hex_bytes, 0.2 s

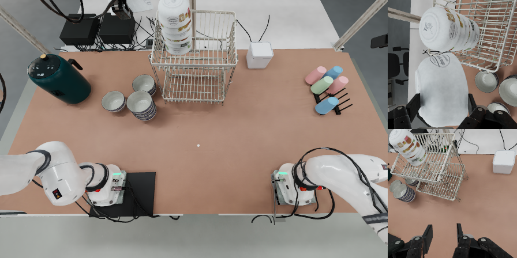R 418 251 301, -41 81 42, 90 29 32, 40. L -206 277 521, -5 79 60, 12 61 -79, 73. Camera 936, -1 93 36, 100 2 0

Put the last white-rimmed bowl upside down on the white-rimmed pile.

7FA7F98047FF7F68048D691776F8A18B288688DA22
